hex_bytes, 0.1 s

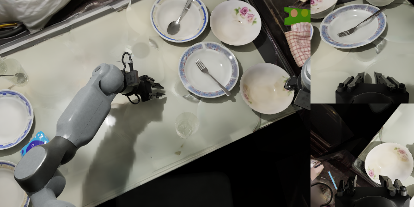R 447 1013 345, 23 96 17, -88 14 45, 57. L 27 1221 420, 63 76 15, 16 6 -98, 26. Camera 1249, 0 96 29, 100 0 0

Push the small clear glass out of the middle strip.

8008008008008008006017A793F7A37DE80E7E1B7F
